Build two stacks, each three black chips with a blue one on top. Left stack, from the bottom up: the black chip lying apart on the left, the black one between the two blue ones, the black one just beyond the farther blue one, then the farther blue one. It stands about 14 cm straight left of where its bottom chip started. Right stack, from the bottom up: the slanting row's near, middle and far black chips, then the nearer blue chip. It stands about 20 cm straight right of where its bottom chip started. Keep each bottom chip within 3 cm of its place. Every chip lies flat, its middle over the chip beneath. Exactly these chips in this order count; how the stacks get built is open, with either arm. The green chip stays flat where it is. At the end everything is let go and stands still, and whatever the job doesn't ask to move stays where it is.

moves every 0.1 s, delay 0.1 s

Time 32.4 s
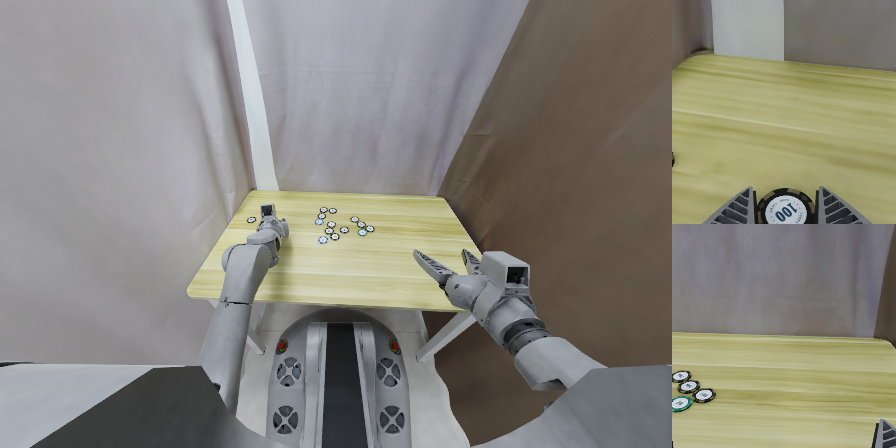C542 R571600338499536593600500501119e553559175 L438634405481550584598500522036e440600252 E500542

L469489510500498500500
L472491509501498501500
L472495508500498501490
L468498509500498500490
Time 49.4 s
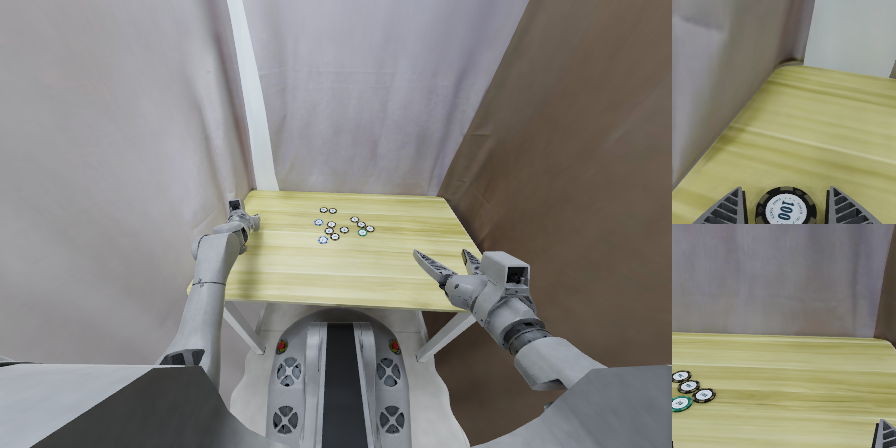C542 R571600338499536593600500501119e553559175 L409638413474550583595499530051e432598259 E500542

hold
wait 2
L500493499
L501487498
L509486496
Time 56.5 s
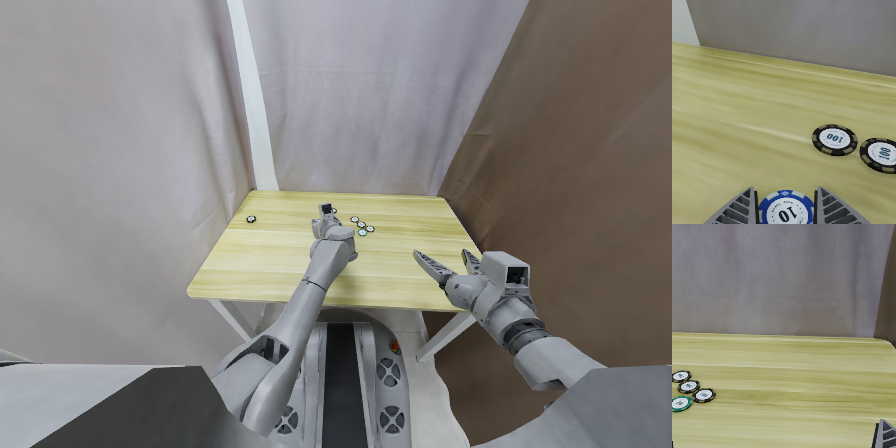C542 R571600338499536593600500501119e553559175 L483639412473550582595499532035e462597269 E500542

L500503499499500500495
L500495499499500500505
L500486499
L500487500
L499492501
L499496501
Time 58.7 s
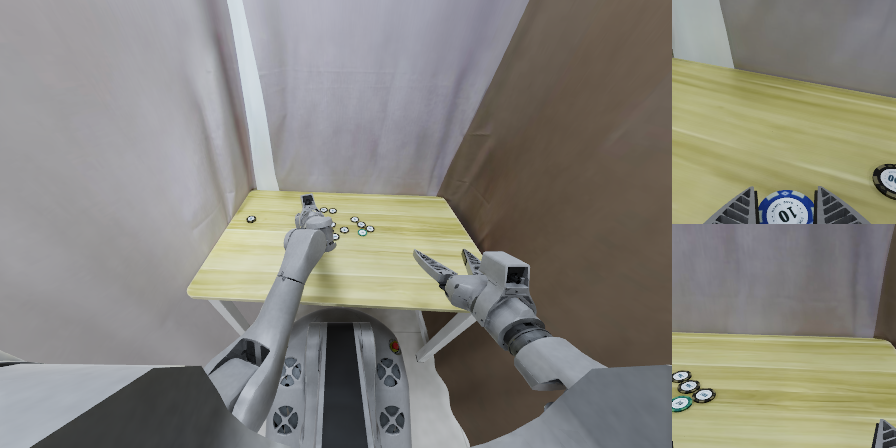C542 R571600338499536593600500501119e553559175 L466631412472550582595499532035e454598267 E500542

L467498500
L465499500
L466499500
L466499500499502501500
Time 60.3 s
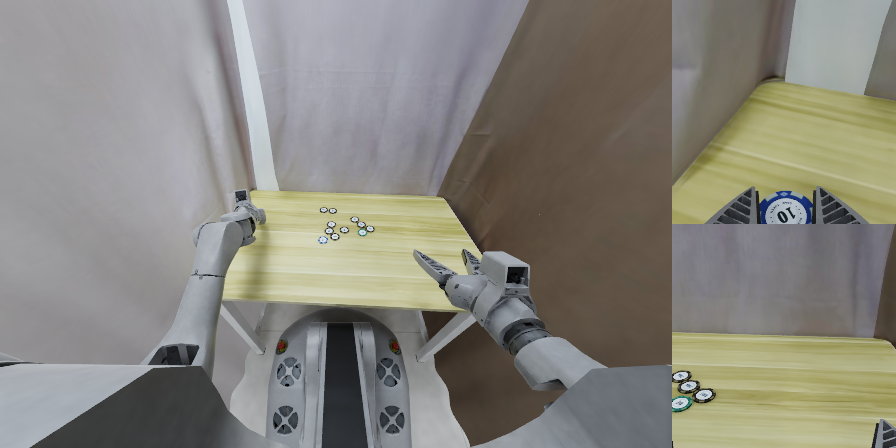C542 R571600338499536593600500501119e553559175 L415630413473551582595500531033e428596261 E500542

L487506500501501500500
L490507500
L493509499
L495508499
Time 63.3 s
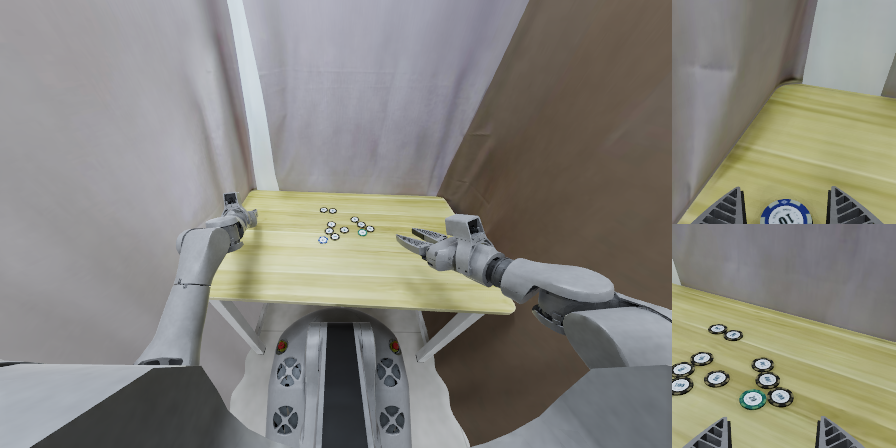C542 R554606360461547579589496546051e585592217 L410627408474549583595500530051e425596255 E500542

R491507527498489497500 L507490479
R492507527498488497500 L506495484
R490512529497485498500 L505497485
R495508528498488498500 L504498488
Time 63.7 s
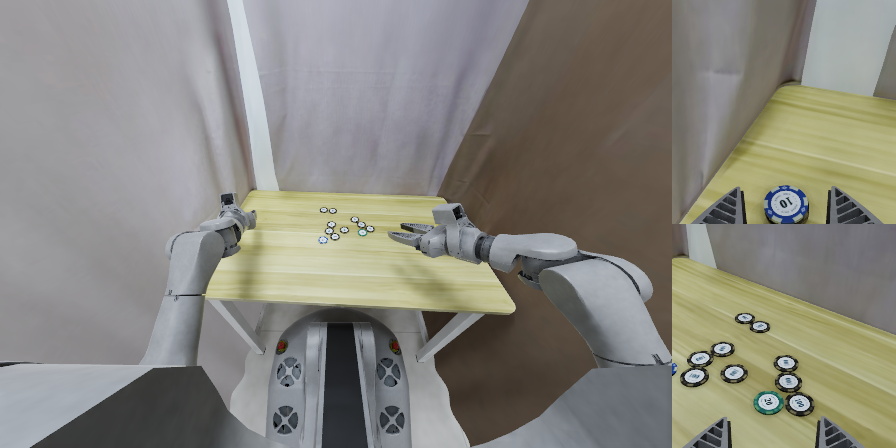C542 R550612371449552568578496562051e596593235 L412623401474549583595500530051e426597250 E500542

R497507528499489497500 L502500494
R494512530498486497500 L501501498
R498508528499489497500
R502507530499489497500
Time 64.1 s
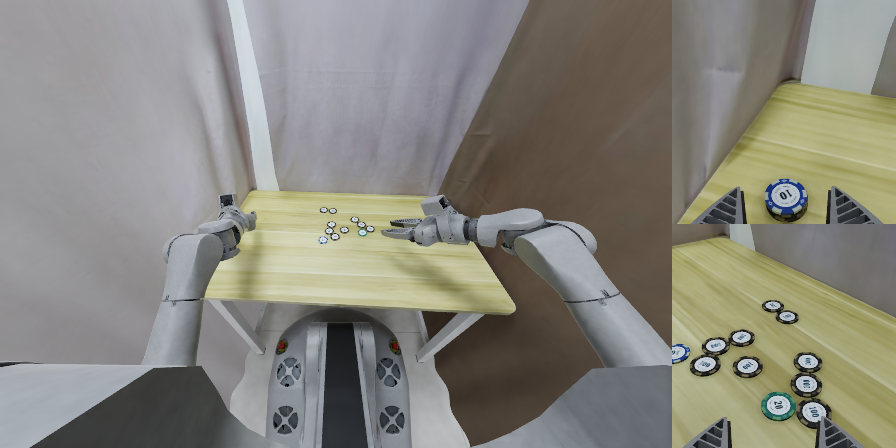C542 R547617379441555558568496573051e604590250 L413623400474549583595500530051e426597249 E500542

R498514530498486498500
R504508530500490497500
R504507530500490497500
R499513527499488497500
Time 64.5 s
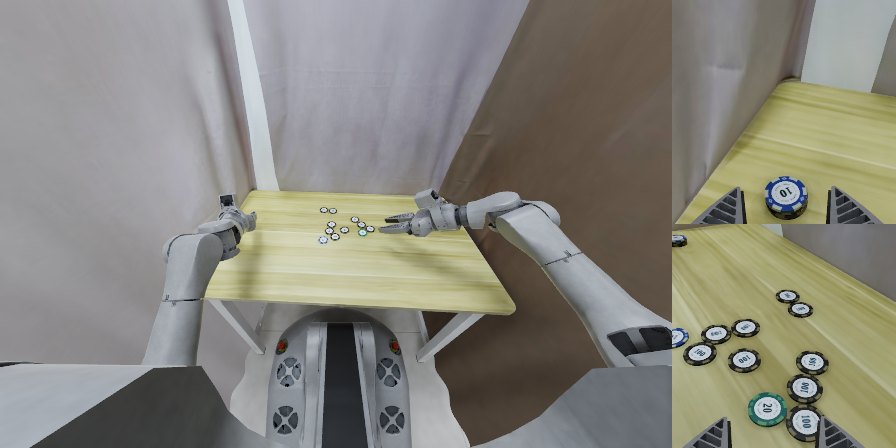C542 R545625388432560543552498585051e606584269 L413623399474550583595500530051e426597249 E500542

R503508530500489498500
R502499521501494499500
R500500516501495499500e499488523
R497507510499493499500e498486524
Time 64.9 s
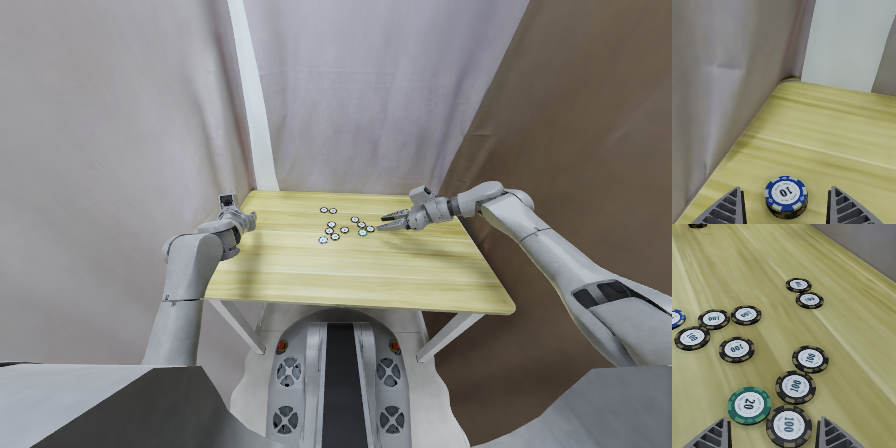C542 R544630395429562534542499591051e603580282 L413623399474550583595500530051e426597249 E500542

R501503513500494499500
R500499513500495499500
R497503509500495499500
R498500507
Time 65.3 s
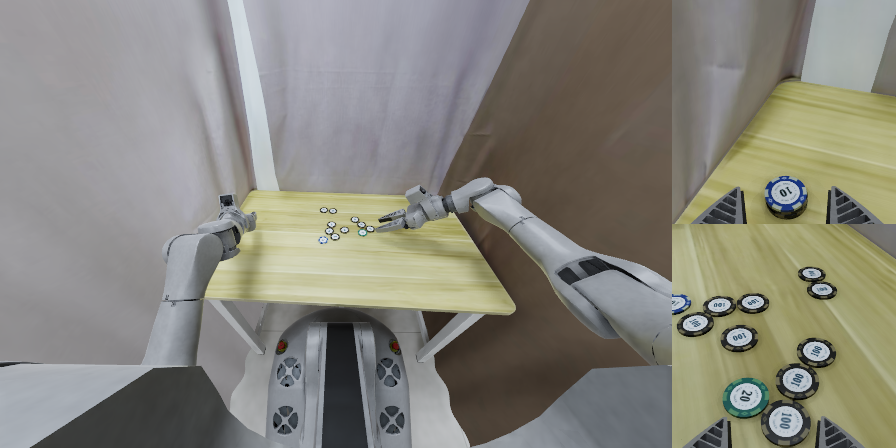C542 R544633398428564527535500594051e602577290 L413623399474550583595500530051e426597249 E500542

R498500505500498500500e503490509 Le495498501
R498503503500497499500e504489509 Le495498501
R503498508501498499500
R499499506501498500500
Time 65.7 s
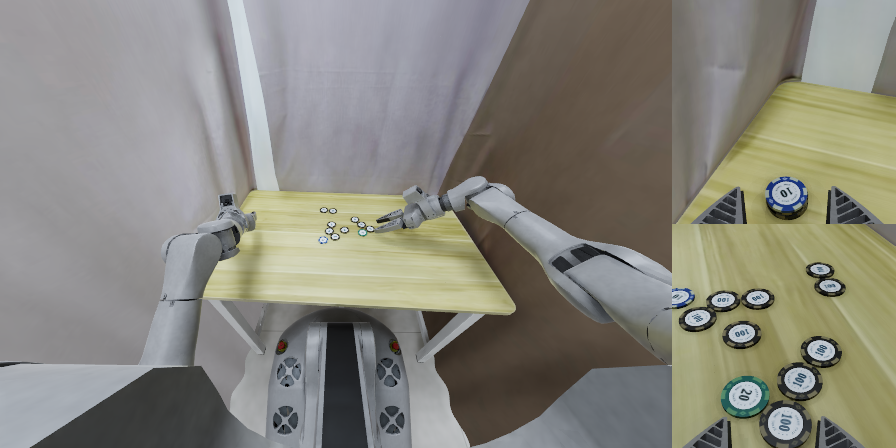C542 R543634399427564525532500595051e601574293 L413623399474550583595500530051e426597249 E500542

R496502503500497500500
R497503502
R498500503e502493506
Re505494503
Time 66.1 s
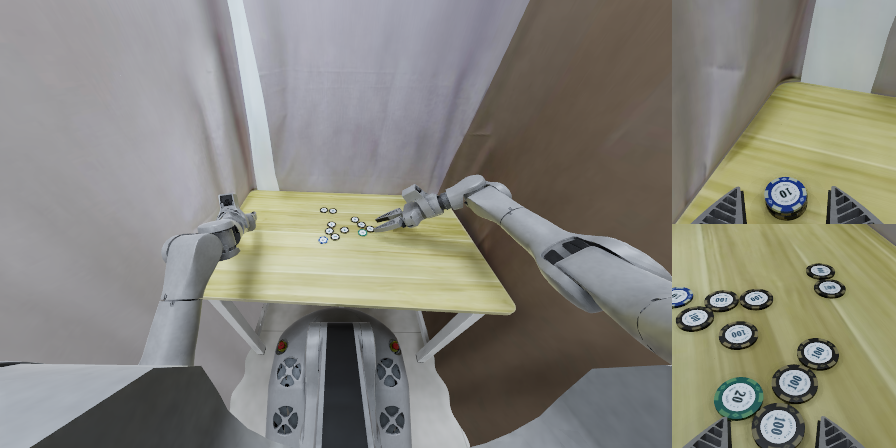C542 R542636399427564522529501596051e599573296 L413623399474550583595500530051e425597249 E500542

R503495504
R502497502
hold
hold
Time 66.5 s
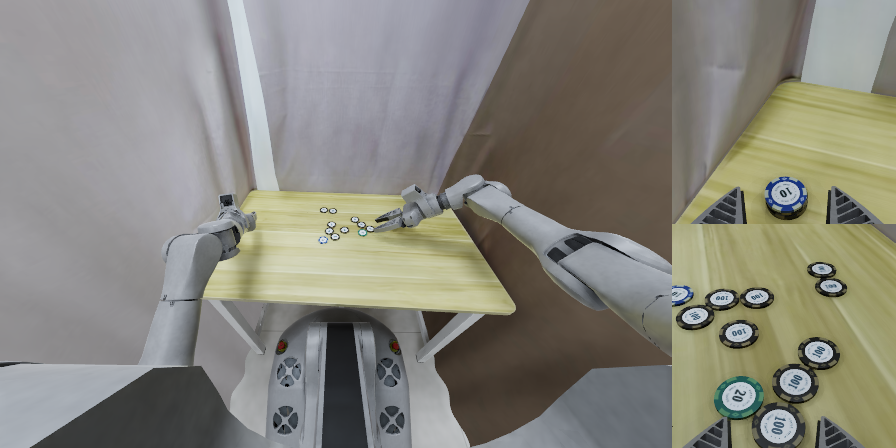C542 R543635400427564522529500596051e600572297 L413623399474550583595500530051e425597249 E500542

R496500502
R493500504
R492501504
R493504504
R493507504499499500500e497495507
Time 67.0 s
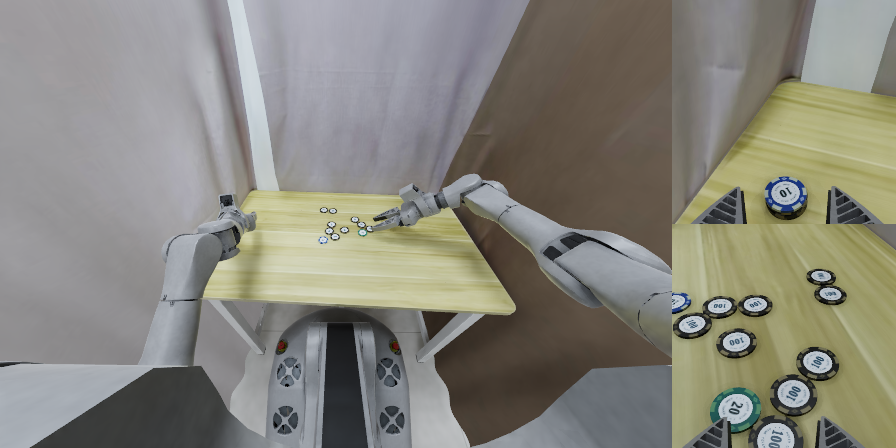C542 R540635401426564523529500596051e599572298 L413623399474550583595500530051e425597249 E500542

R494506503e499494507
R498498507
R498502504
R498505501
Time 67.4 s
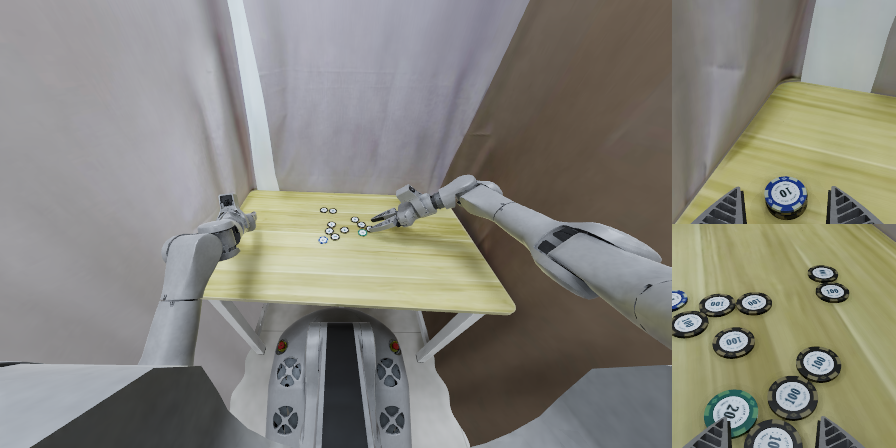C542 R538637402426564522528500596051e597570300 L413623399474550583595500530051e425597249 E500542

R498505500
R499505500
R499506500
R500506499e504497500
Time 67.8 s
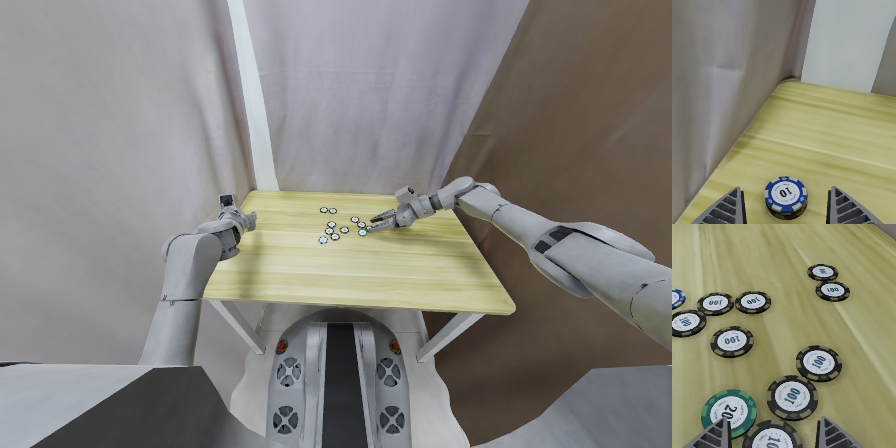C542 R538638402426564522528500596051e597571300 L413623399474550583595500530051e425597249 E500542

R500506500e505497500
R503500503
R502500502
hold
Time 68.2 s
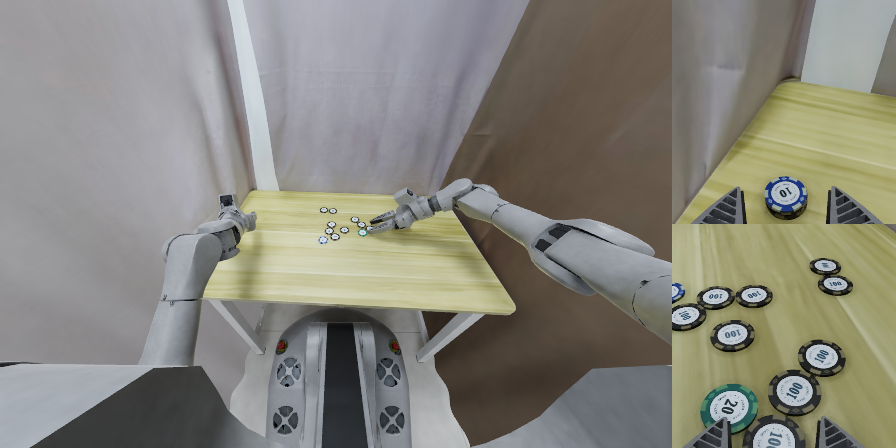C542 R538640402426564521528500596051e597570301 L413623399474550583595500530051e425597249 E500542

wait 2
R501501500
R501501500
R501502500
R501503500
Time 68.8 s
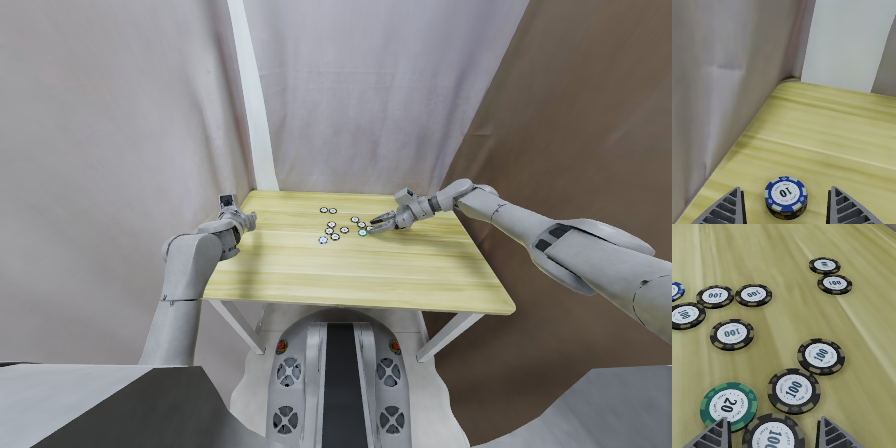C542 R538640402426564522528500596051e597570301 L413623399474550583595500530051e425597249 E500542

R500502500
R500502499e504498499
R500502499e504498499
R500500500
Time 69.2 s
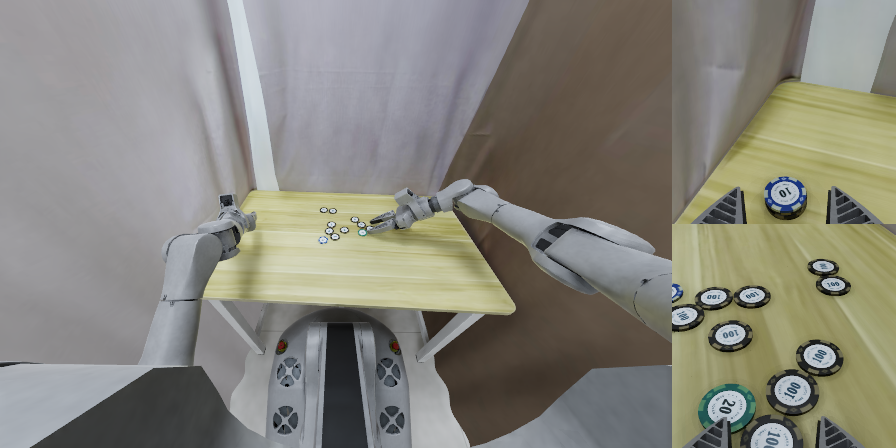C542 R538640402426564522528500596052e598569301 L413623399474550583595500530051e425597249 E500542

hold
hold
hold
hold
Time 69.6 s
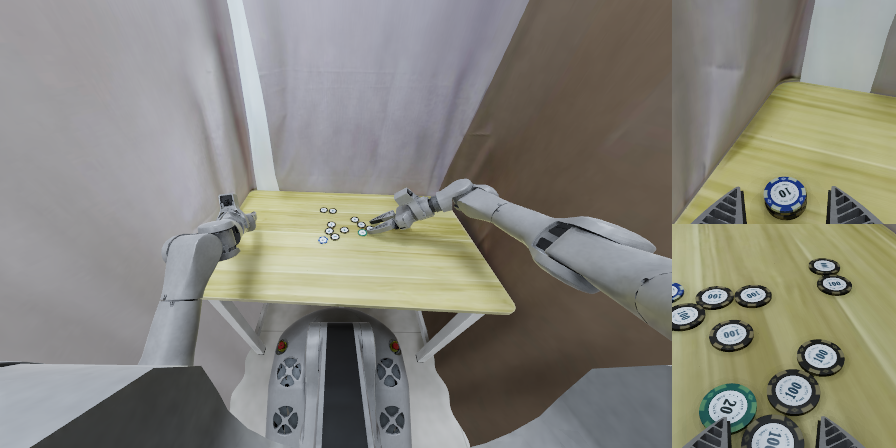C542 R538640402426564522528500596052e598569301 L413623399474550583595500530051e425597249 E500542

hold
R500502500
R501502500500500500477
R500502500500500500477
R499502499500500500489
R499501499500500500493
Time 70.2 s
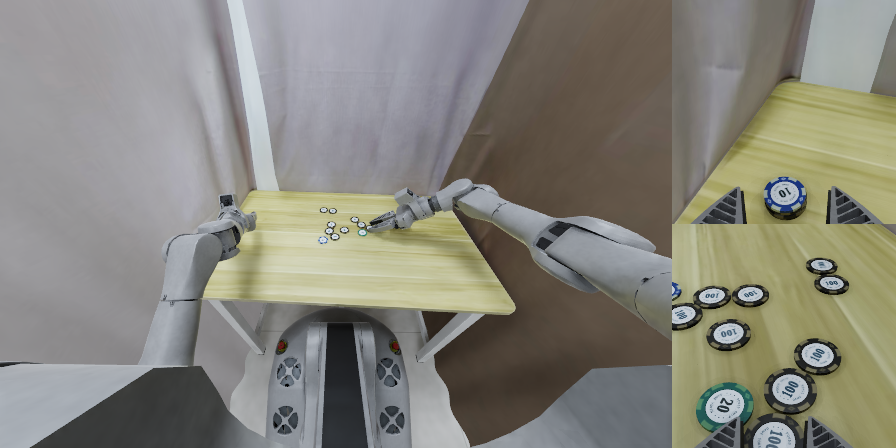C542 R538640403426564522529500596036e598569301 L413623399474550583595500530051e425597249 E500542

R499502499500500500493
R501503498500500500493
R500493498
R500482499
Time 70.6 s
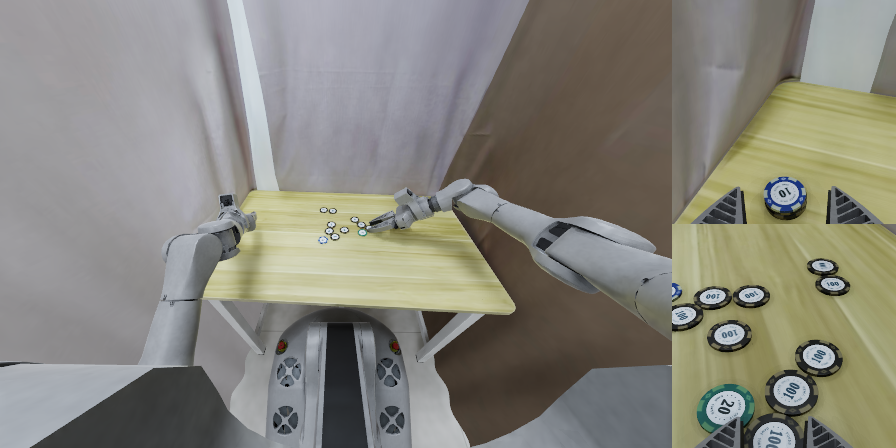C542 R538639402426564522528500596036e599569301 L413623399474550583595500530051e425597249 E500542

R500485501
R501491503
R500494503
R499495503
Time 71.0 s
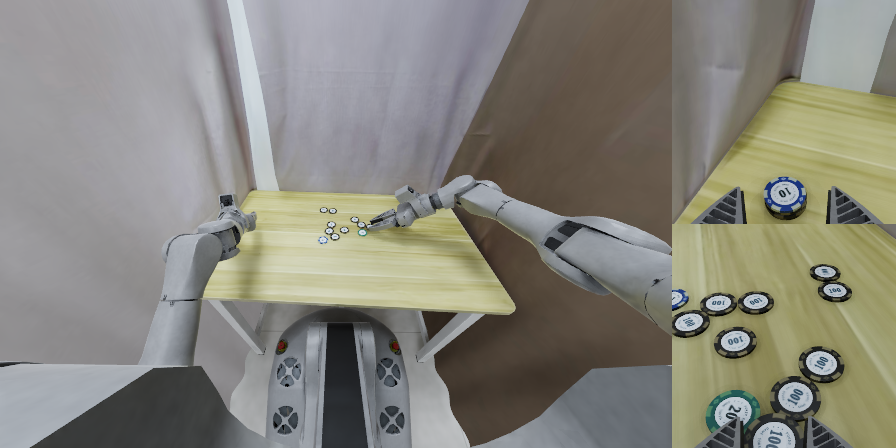C542 R538637402427565521528500596036e600568300 L413623399474550583595500530051e425597249 E500542

R499495502
R499495502
R499496502
R499498501
hold
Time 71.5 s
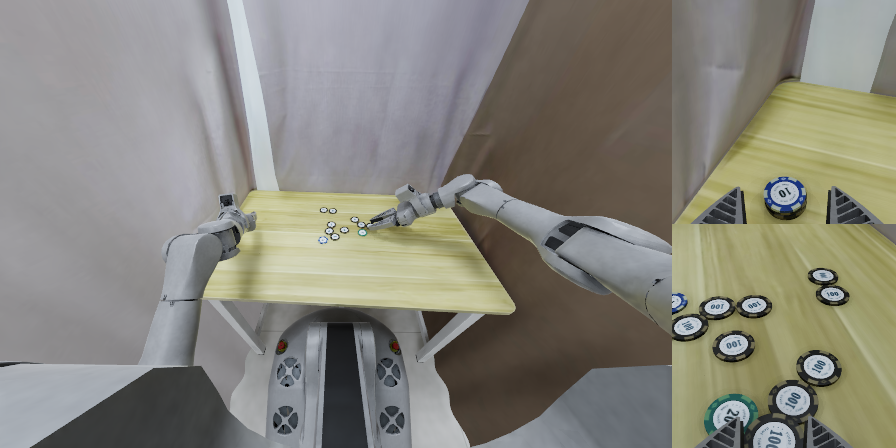C542 R538636402426564522528500596036e601568300 L413623399474550583595500530051e425597249 E500542

hold
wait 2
R502499500500504500490
R503499501500509500490
R509502497499515500490
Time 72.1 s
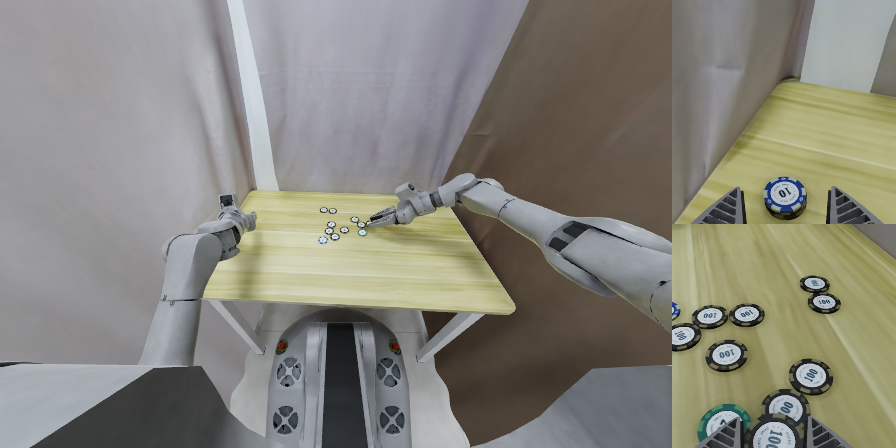C542 R537634404427563526532499595036e603568298 L413623399474550583595500530051e425597249 E500542

R512503495498518500490
R518505491497519499490
R521505491498519499490
R524506491498519499490
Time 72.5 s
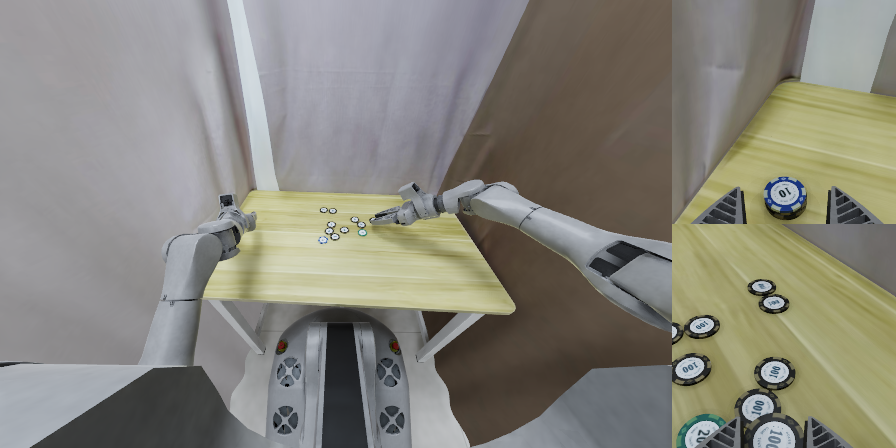C542 R543630406437562546559499581036e614569285 L413623399474550583595500530051e425597249 E500542

R524508491497519499490
R526507492498519499490
R527507492498519499490
R528508492498519499490
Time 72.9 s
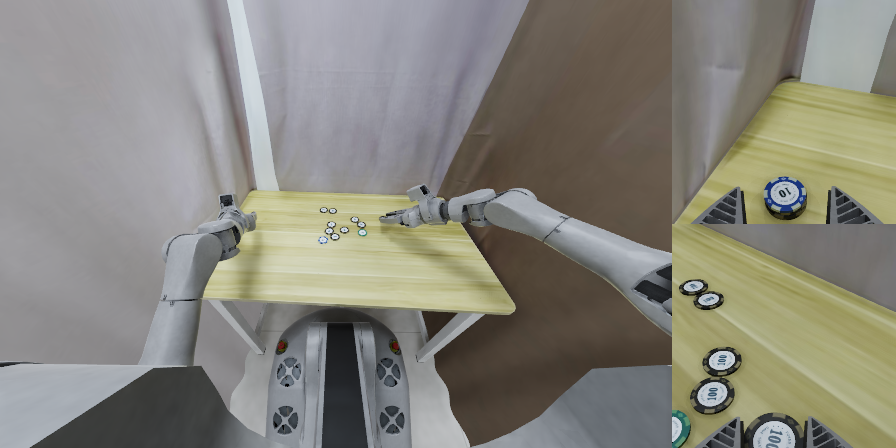C542 R554629406453563562579500561036e620569274 L413623399474550583595500530051e425597249 E500542

R529508493498519499490e501509479
R530509493498519499490e497512481
R527513490497519500490
R528512492498519501490
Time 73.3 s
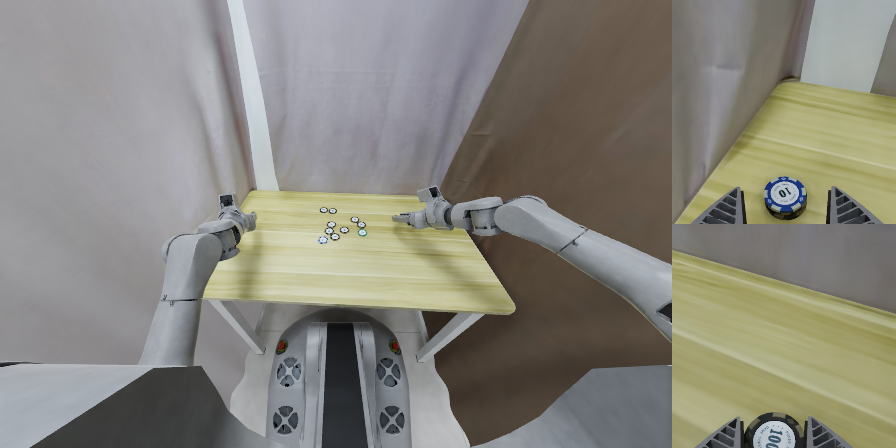C542 R568629406473564572593499535036e620571268 L413623399474550583595500530051e425597249 E500542

R529510494499519501490
R529511495499518501490
R525509497499516501490
R518507498499512501490
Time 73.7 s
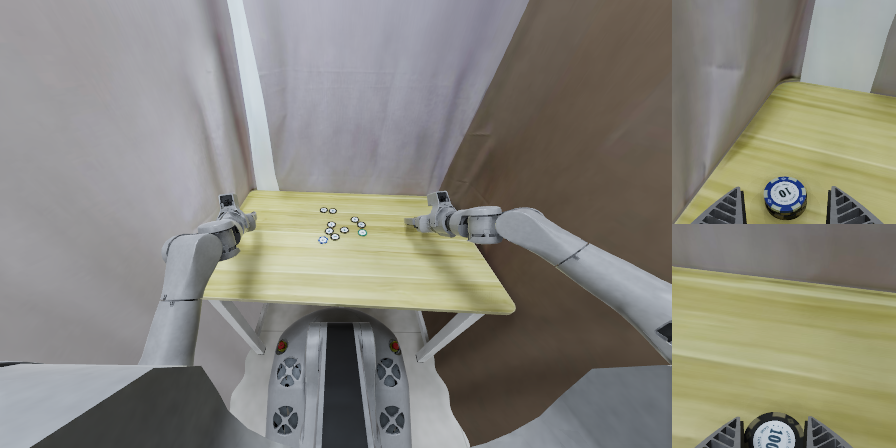C542 R580632405490564576599499513036e618575264 L413623399474550583595500530051e425597249 E500542

R513508499500510501490
R512509500500510501490
R510509499500509501490e485515498
R506506500500506501490e488512499
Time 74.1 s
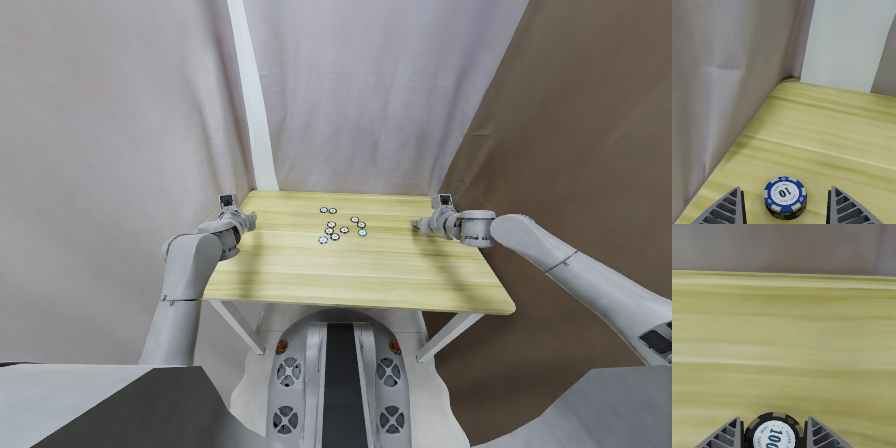C542 R586634405501564576600500498036e615579263 L413623399474550583595500530051e425597249 E500542

R503510498499505500490
R504510499500505499490
R501509499500504500490
R500505500
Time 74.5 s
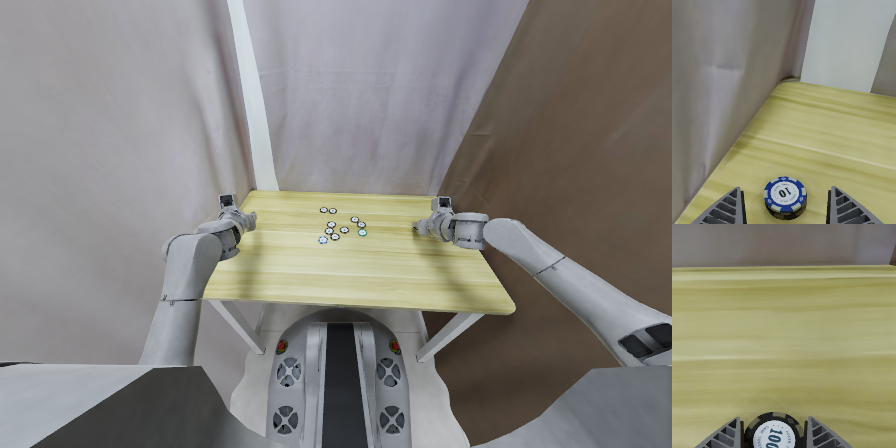C542 R588636405507565576600500490036e611583263 L413623399474550583595500530051e425597249 E500542

R500506500
R500507500
R499507500
R499506500
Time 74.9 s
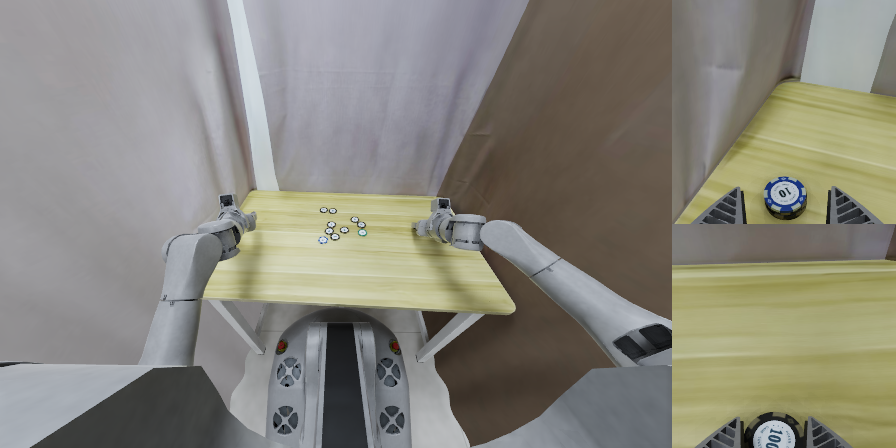C542 R588638405508565576599500489036e610584262 L413623399474550583595500530051e425597249 E500542

R499506500
R499505500
R499504499500500500504
R499502500500500500490
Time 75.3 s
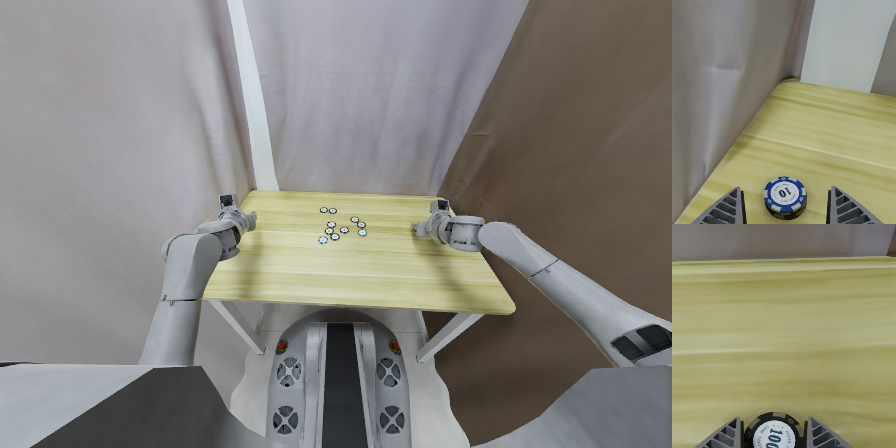C542 R588639405508565576599501489036e610584262 L413623399474550583595500530051e425597249 E500542

R499502500500500500493
R499502499500500500493
R500502499500500499493
R500502500
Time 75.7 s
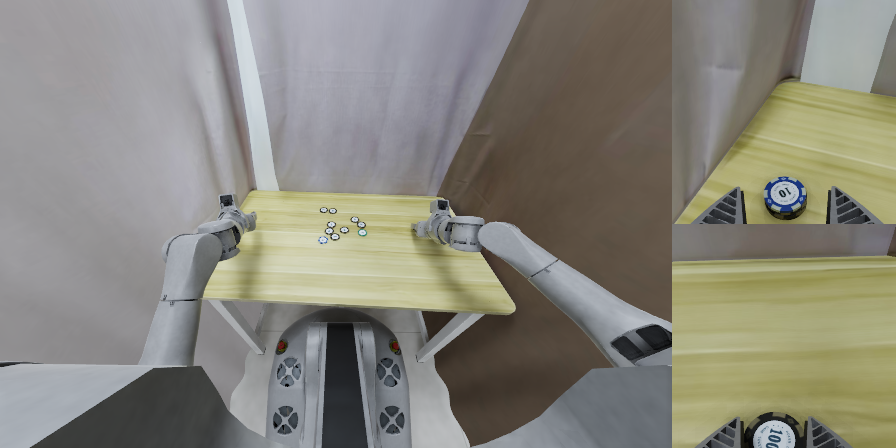C542 R588639405508565576599500489036e610584262 L413623399474550583595500530051e425597249 E500542

hold
hold
hold
hold
R500500500500500500517
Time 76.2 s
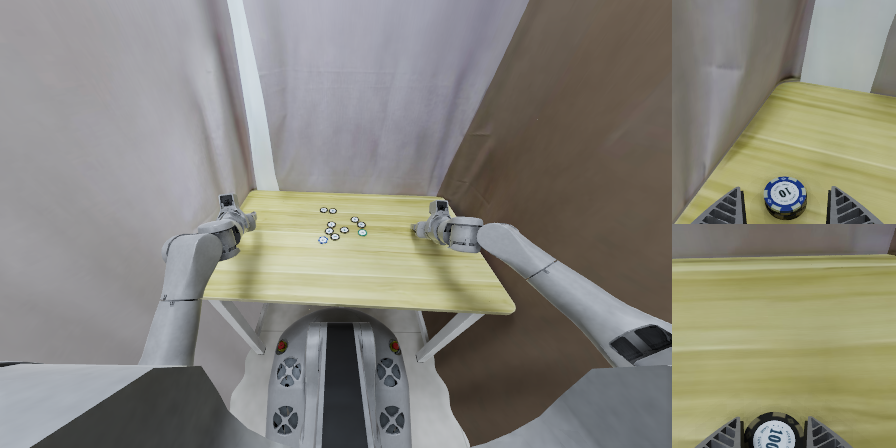C542 R588640405508565576599500489036e609584262 L413623399474550583595500530051e425597249 E500542

R500500500500500500517
R500500500500500500512
hold
hold
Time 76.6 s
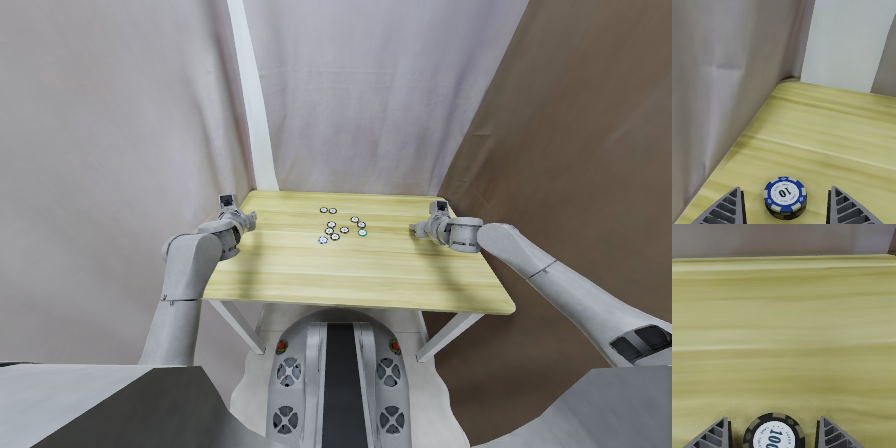C542 R588640405508565576599500489051e609584262 L413623399474550583595500530051e425597249 E500542

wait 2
R500494499
R501488497
R491484497501498501500
R481487496502496500500
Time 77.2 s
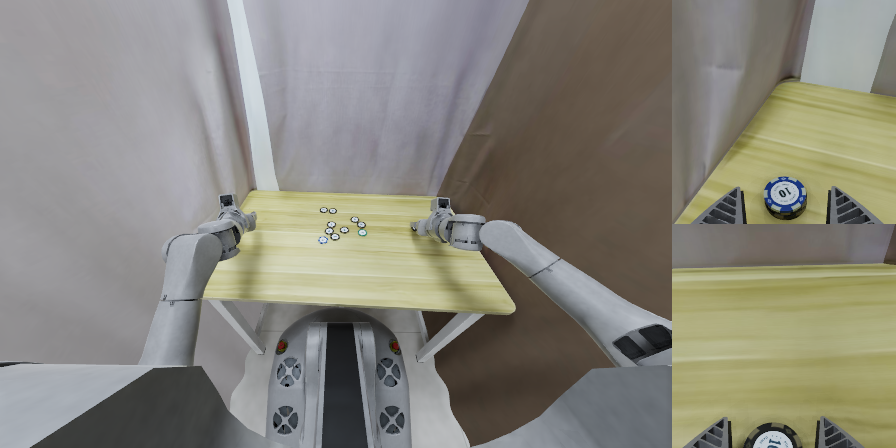C542 R587635405508564577599500490051e610584262 L413623399474550583595500530051e425597249 E500542

R470491495502496500500
R466494496502495500500
R466496497502495501500
R467495499503496500500e485512498
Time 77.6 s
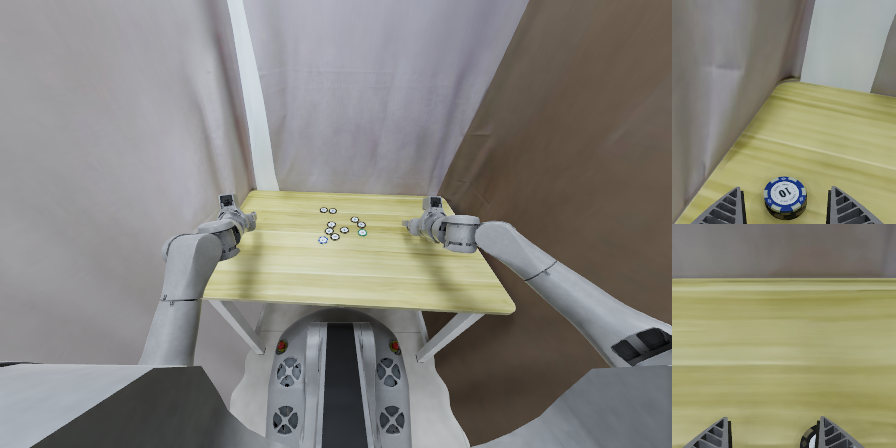C542 R575633403503562579600500496051e608586261 L413623399474550583595500530051e425597249 E500542

R463495499503496500500e481514498
R459500496502495501500
R461501496502495501500
R462498499503495500500
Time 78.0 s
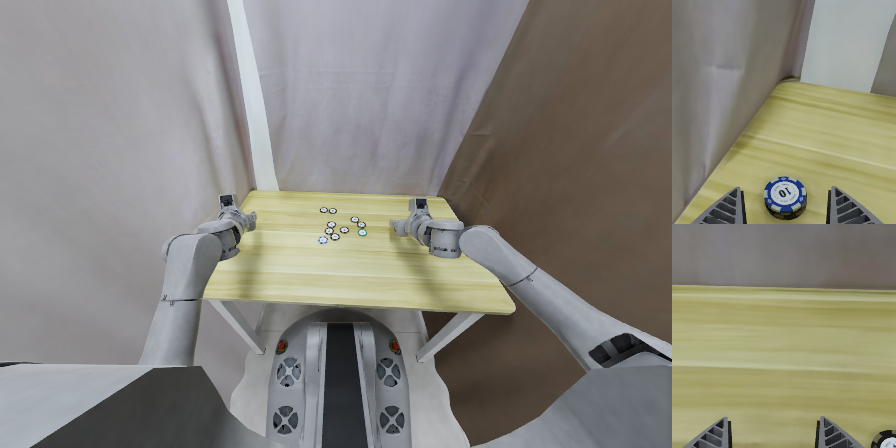C542 R561632402498558581600500502051e602590261 L413623399474550583595500530051e425597248 E500542

R462497501504496500500
R462498501504496501500e479512499
R462499501503496501500e477512499
R462504498501495501500
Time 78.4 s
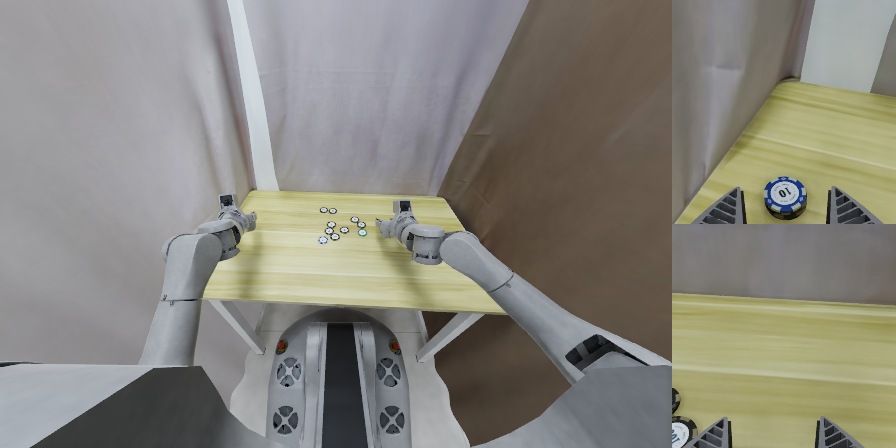C542 R548631403494554584600500507051e597592261 L413623399474550583595500530051e425597248 E500542

R476504499501497501500
R483502502502498500500
R482503502502497500500
R482502502501497501500
